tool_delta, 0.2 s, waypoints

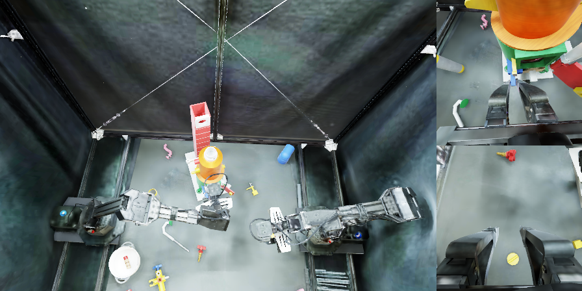R 208 1043 145, -47 88 -8, -16 0 99, 28. L -5 1143 314, -28 71 65, 95 12 28, 10. Camera 1226, 4 90 44, 100 -4 0

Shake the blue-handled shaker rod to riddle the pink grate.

R500500500500500500504 L504499503502500499496
